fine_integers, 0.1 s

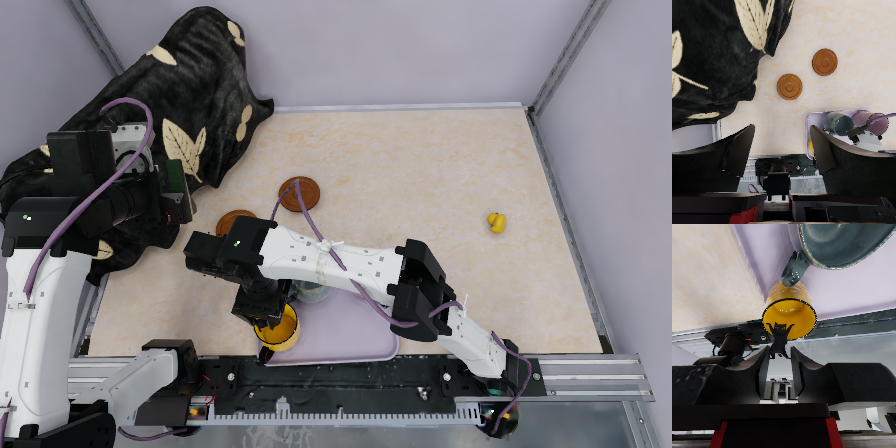R 86 140 134, 1 5 -100, -20 -98 -5, 33. L 247 297 284, 70 -5 -71, -1 -100 6, 87. Camera -113 -17 855, 49 2 -87, 0 -100 -2
8631,13957,13388,-30798,3167,-23,3348,24682,29682,28377,28541,188,11599,8700

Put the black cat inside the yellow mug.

9081,14460,10000,-30463,3127,-186,0,24684,29682,28388,28533,189,11615,8700
